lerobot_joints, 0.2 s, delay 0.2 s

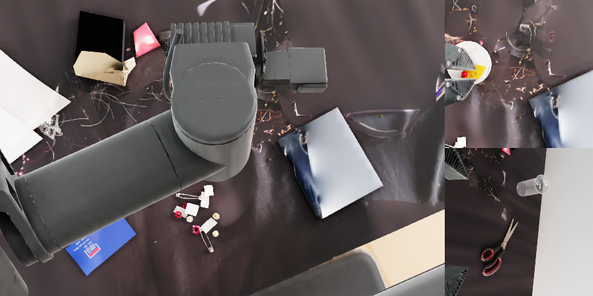R joints 26 -13 -31 -155 -4 72 43, 369 -318 216, 76 25 -59, 30 -95 -2, 108. L joints -54 14 -88 -95 -34 66 -82, 381 -9 29, 0 0 -100, -97 26 0, 13. Camera 162 52 850, 20 -6 -98, -30 -95 0
{"right_j1.pos": 26.1, "right_j2.pos": -12.7, "right_j3.pos": -30.6, "right_j4.pos": -155.4, "right_j5.pos": -3.8, "right_j6.pos": 71.7, "right_j7.pos": 42.8, "right_grip.pos": 100, "left_j1.pos": -53.7, "left_j2.pos": 13.9, "left_j3.pos": -88.2, "left_j4.pos": -94.6, "left_j5.pos": -33.6, "left_j6.pos": 65.7, "left_j7.pos": -81.6, "left_grip.pos": 12}

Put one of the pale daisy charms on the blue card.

{"right_j1.pos": 26.1, "right_j2.pos": -12.7, "right_j3.pos": -30.6, "right_j4.pos": -155.4, "right_j5.pos": -3.8, "right_j6.pos": 71.7, "right_j7.pos": 42.8, "right_grip.pos": 100, "left_j1.pos": -54.4, "left_j2.pos": 14.2, "left_j3.pos": -88.4, "left_j4.pos": -95.7, "left_j5.pos": -33.8, "left_j6.pos": 66.5, "left_j7.pos": -82.7, "left_grip.pos": 15}
